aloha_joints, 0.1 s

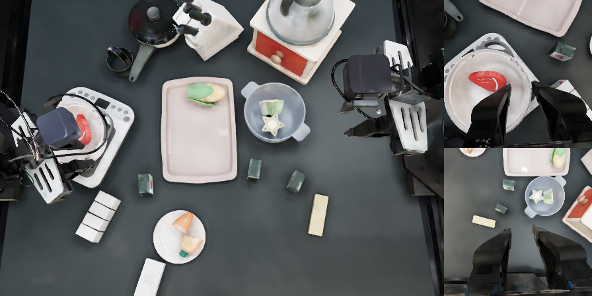R joints 6 -40 45 -4 57 4, -8 -211 212, -2 48 -88, 100 5 0, 29. L joints -34 -24 64 49 47 -96, -22 235 82, 31 -48 -82, -86 -51 -2, 29. Camera -200 -22 787, 26 0 -97, -1 -100 -1
[-0.591, -0.415, 1.114, 0.851, 0.826, -1.674, 0.54, 0.100, -0.691, 0.781, -0.067, 0.987, 0.068, 0.53]

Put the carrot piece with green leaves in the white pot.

[-0.601, -0.423, 1.110, 0.853, 0.829, -1.682, 0.54, 0.100, -0.691, 0.781, -0.067, 0.987, 0.068, 0.54]
